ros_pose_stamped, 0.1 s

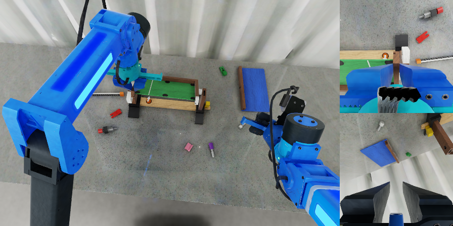R 368 -251 185, 77 0 -64, 25 93 29, 22. L 451 120 174, 1 4 -100, 7 100 4, 10. Camera 138 -2 750, 38 2 -92, 4 -100 0
right_pose: {position: {x: 0.3683, y: -0.2509, z: 0.1850}, orientation: {x: 0.176, y: 0.888, z: 0.080, w: 0.416}}
right_gripper: {position: 0.0219}
left_pose: {position: {x: 0.4514, y: 0.1203, z: 0.1745}, orientation: {x: 0.035, y: 0.999, z: 0.018, w: 0.002}}
left_gripper: {position: 0.0100}

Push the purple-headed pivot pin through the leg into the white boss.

right_pose: {position: {x: 0.3685, y: -0.2511, z: 0.1852}, orientation: {x: 0.176, y: 0.888, z: 0.080, w: 0.417}}
right_gripper: {position: 0.0215}
left_pose: {position: {x: 0.4502, y: 0.1194, z: 0.1686}, orientation: {x: 0.034, y: 0.999, z: 0.017, w: 0.002}}
left_gripper: {position: 0.0000}
